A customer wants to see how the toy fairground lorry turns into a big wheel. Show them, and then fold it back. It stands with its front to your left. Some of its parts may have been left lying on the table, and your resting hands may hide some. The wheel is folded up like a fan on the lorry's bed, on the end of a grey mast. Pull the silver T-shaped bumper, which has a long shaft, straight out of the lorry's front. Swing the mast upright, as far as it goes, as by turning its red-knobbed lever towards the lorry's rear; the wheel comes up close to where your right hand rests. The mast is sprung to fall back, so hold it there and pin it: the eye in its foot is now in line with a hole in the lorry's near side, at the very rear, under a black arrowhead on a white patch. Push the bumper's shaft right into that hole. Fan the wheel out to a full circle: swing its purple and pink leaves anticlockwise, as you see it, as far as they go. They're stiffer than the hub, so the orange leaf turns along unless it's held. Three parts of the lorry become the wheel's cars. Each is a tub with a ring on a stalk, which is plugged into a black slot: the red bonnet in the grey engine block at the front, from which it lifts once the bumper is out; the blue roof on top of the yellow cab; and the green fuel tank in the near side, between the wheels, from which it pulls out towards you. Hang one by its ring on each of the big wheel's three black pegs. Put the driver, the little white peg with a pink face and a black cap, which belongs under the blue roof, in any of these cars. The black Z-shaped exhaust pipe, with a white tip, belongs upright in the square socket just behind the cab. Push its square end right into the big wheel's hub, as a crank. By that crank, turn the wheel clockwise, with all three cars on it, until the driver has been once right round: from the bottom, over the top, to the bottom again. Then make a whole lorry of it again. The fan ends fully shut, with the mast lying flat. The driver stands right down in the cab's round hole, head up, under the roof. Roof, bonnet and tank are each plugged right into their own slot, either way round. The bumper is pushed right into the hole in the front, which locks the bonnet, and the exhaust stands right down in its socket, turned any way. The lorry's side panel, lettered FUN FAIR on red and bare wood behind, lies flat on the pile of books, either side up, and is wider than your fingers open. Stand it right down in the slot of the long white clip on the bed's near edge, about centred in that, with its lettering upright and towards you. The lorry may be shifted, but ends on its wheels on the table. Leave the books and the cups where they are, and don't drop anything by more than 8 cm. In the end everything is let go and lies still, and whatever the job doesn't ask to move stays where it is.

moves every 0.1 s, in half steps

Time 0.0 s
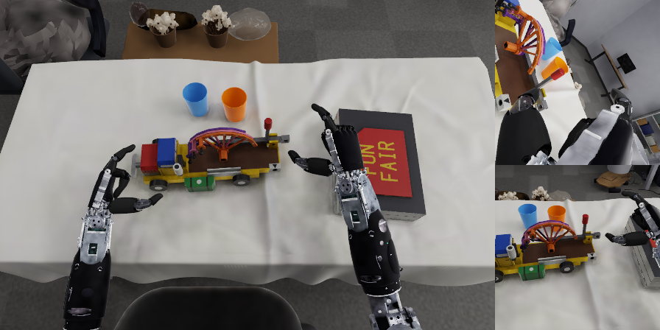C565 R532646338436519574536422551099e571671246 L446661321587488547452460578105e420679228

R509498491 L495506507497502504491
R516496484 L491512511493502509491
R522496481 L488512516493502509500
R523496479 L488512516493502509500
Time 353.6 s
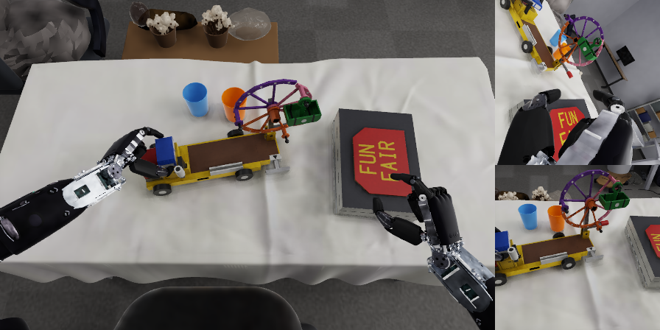C565 R566640303438521576538423552046e613625212 L454664334561571535465484592071e392625261

L500472500
L502470500
L502470500
L500482500
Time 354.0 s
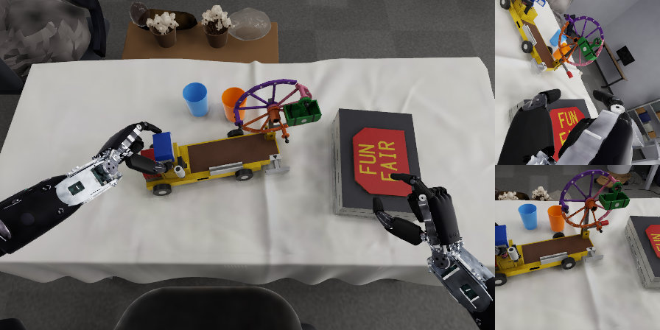C565 R566640303438521576538423552046e613625212 L454658334561570535465484592071e391623260

L500494500
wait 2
L500502502
L500506502502502500490
L501510504
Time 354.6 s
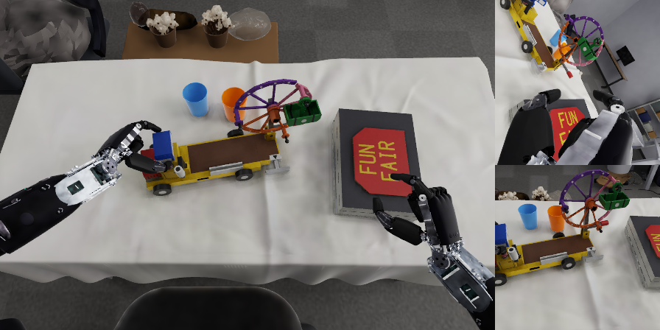C565 R566640303438521576538423552046e613625212 L454658335562570536465484592071e391622260

L500510502
L500510500
L500510500
L500512500
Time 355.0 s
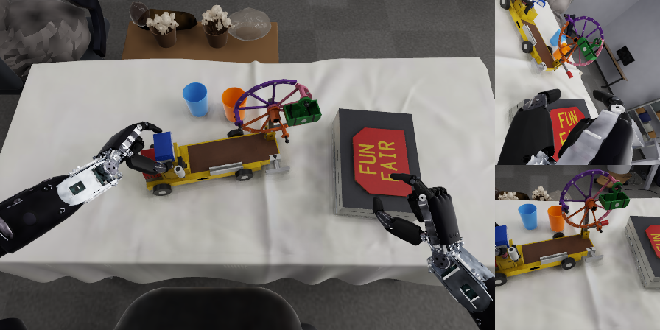C565 R566640303438521576538423552046e613625212 L454660335562570536465484592071e391623261

L500512500
L500508500
hold
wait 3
L500508500
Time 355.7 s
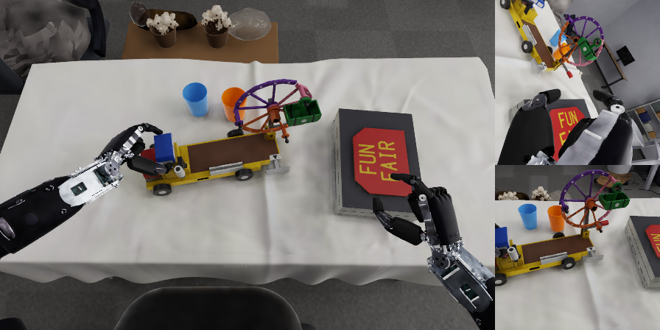C565 R566640303438521576538423552046e613625212 L454661335562570536466483592071e392624261

L500514500
L500518500
L500522498
L497524496
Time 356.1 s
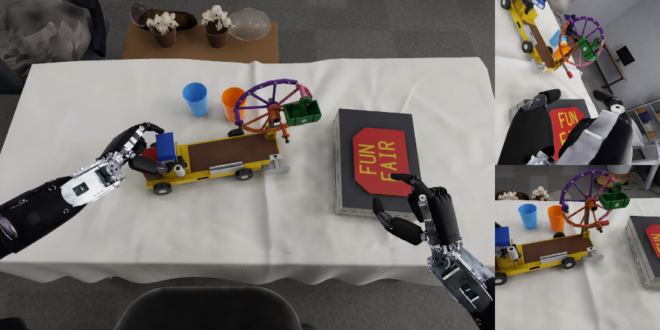C565 R566640303438521576538423552046e613625212 L455662335563568537466482592071e392624261

L496526497
L496522499
L498512500
L498510498
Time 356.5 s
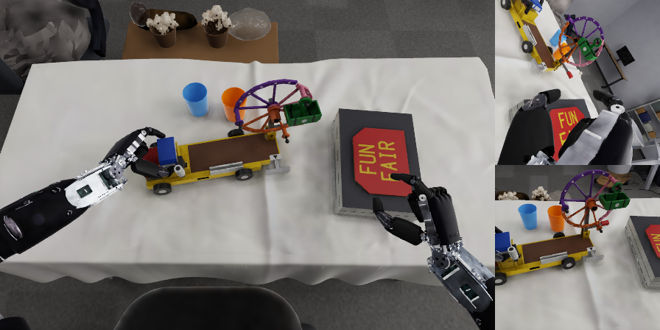C565 R566640303438521576538423552046e613625212 L455666335562570536466484592071e392626261

L498510498
L498512500
L498510500
L498510500
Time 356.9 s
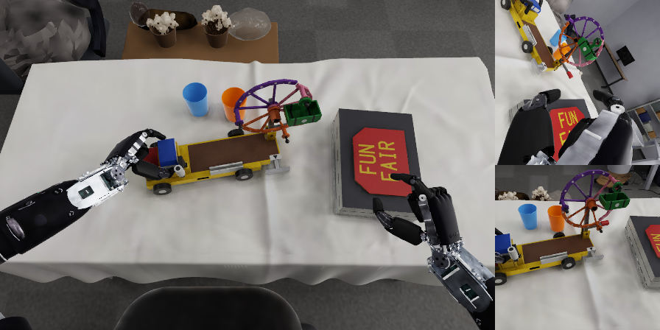C565 R566640303438521576538423552046e613625212 L455668335562570536466484592071e393626262

L498510500
L498510500
L498512500
L498512498
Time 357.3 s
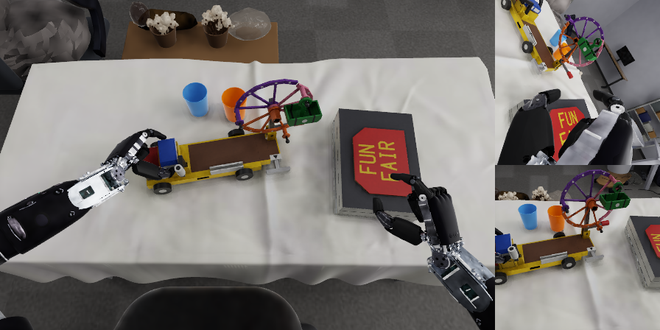C565 R566640303438521576538423552046e613625212 L455668335563569536466483592071e393627262

L498512498
L498512498
L497512496
L497512496
L497512496
L497512496
L497512496
L497512496
L497512496
L497512496
L497512496
L497512496
L497512496
L498508498
L498504498500500500490
L500502498
L500500498498502498490
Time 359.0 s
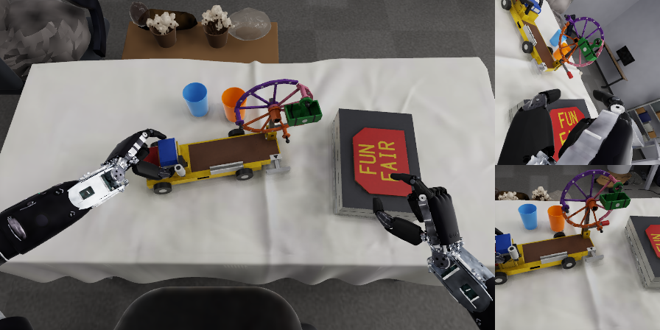C565 R566640303438521576538423552046e613625212 L455668335563568536466483592071e393627262

L500506498
L500508498
L500512498
L500514498
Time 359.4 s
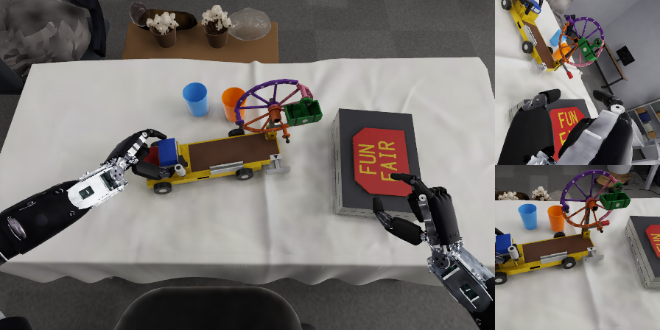C565 R566640303438521576538423552046e613625212 L455668335565568536466483593071e393627262

L500512498
L500512498
L497512496
L497512496
L497512496
L497512496
L497512496
L497512496
L497512496
L497512496
L497512496
L497512496
L497512496
L500508498
L500502498498500500490
L500494498
L500486500
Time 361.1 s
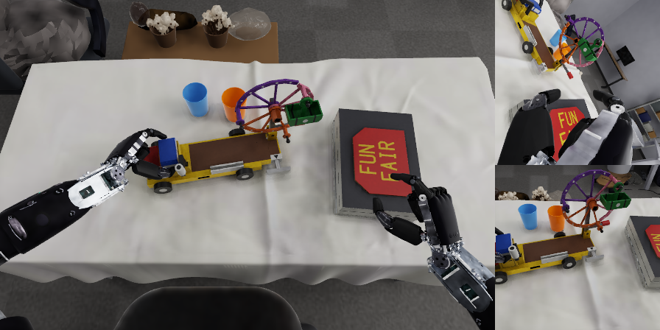C565 R566640303438521576538423552046e613625212 L455668336564568536466483593071e393627262

L500478500
L500472500
L500470500
L500468500
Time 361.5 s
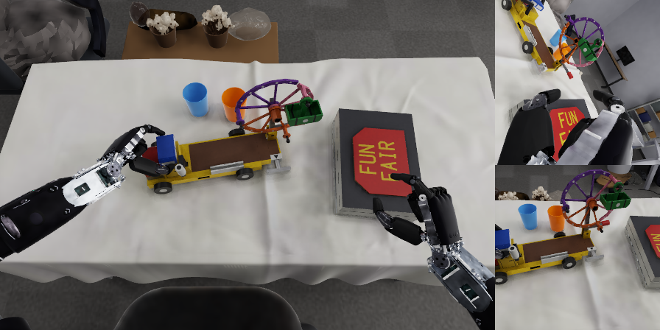C565 R566640303438521576538423552046e613625212 L455663336564568535466484593071e392625261

L500468500
L500470500
L500482500
L500492500
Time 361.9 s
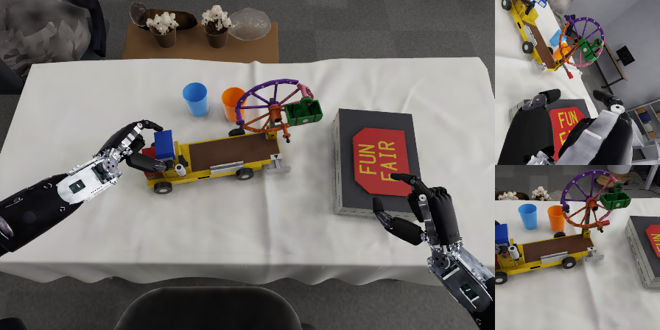C565 R566640303438521576538423552046e613625212 L455659336564568535466484593071e392623261

L500496500
L500496500
hold
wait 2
L500502498502502498490
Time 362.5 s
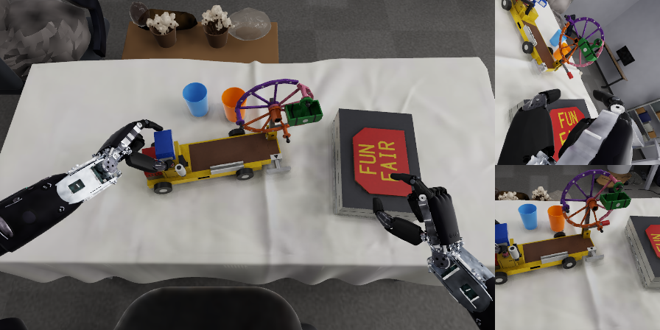C565 R566640303438521576538423552046e613625212 L455658336565568535467484593071e391623261

L498506498503502496490
L496510499503502496490
L496510501
L496510501
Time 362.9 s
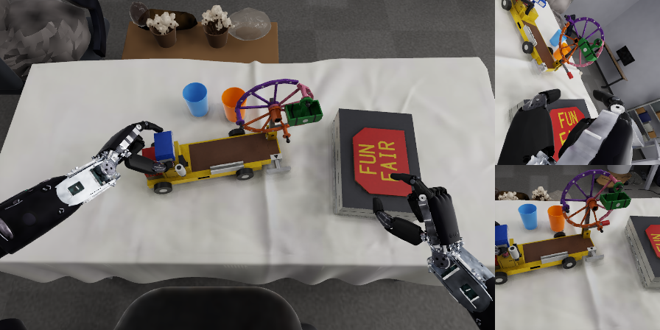C565 R566640303438521576538423552046e613625212 L455659335567565535468483593071e391624260

L498512500
L500512500
L500508500
hold
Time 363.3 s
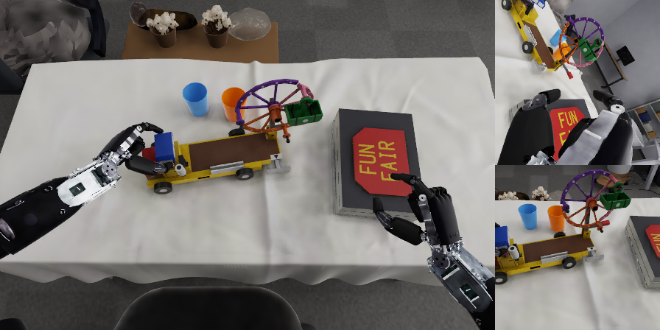C565 R566640303438521576538423552046e613625212 L455661335567565535467483593071e391624260

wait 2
L502498502
L502492502
L502486502
L502480500
L500484500
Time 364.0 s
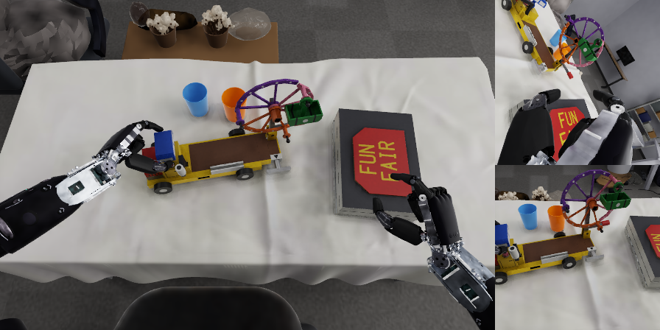C565 R566640303438521576538423552046e613625212 L455659335567566536467483593071e391624260

L500494500
hold
hold
L502502500502500502490
L502506502
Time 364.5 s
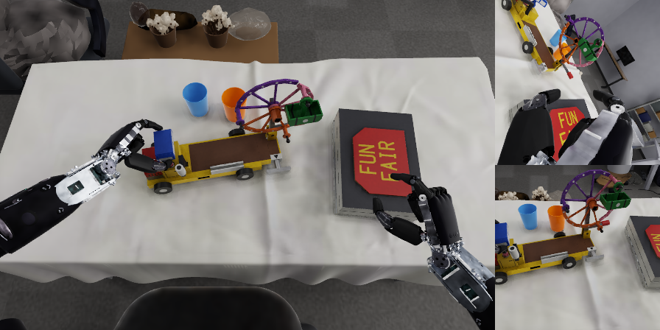C565 R566640303438521576538423552046e613625212 L455658336566565536467482593071e391623260

L504508501
L502506500
L500508500
L500510500
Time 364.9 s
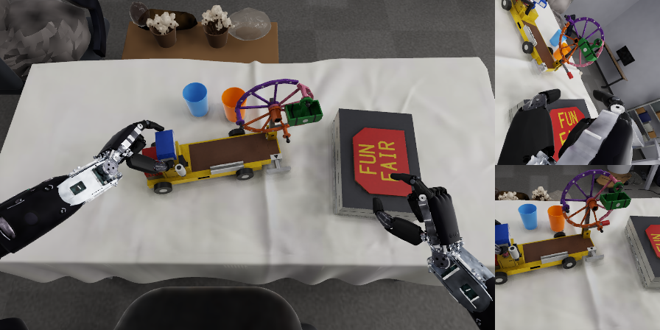C565 R566640303438521576538423552046e613625212 L455659336566565537468481593071e392624261

L500512500
L500516498
L500514498
L499514496
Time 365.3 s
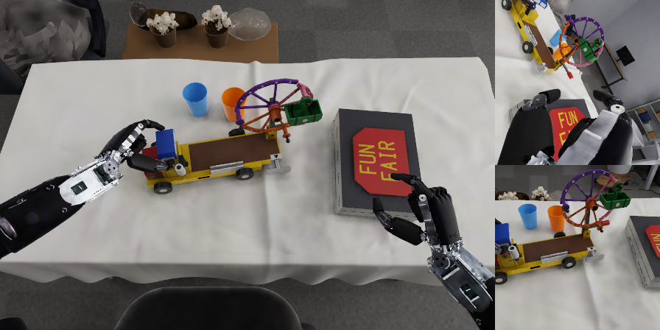C565 R566640303438521576538423552046e613625212 L456659336567564537467480592071e392624261

L497514496
L497514496
L497514496
L497514496
L497514496
L497514496
L497514496
L497514496
L497514496
L497514496
L497514496
L497514496
L497502496
L497490496
L497492496
L500494500
